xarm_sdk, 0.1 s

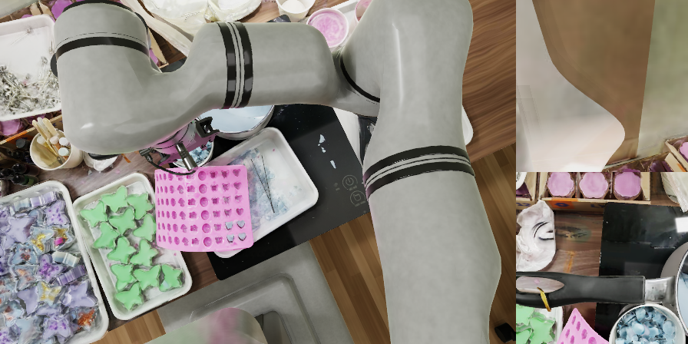R 282 -114 184, -1 0 -100, 8 -100 0, 21. L 531 322 150, 80 -23 -56, -28 -96 -1, 66. Camera 164 -171 771, 8 -2 -100, -42 -91 -1
right.set_servo_cartesian([281.6, -114.5, 184.3, -179.8, 0.5, 4.6])
right.set_gripper_position(275)
left.set_servo_cartesian([531.5, 321.9, 150.3, -178.6, -55.8, -17.6])
left.set_gripper_position(850)

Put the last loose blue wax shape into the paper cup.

right.set_servo_cartesian([271.7, -142.1, 225.1, -179.8, 0.6, 4.7])
right.set_gripper_position(797)
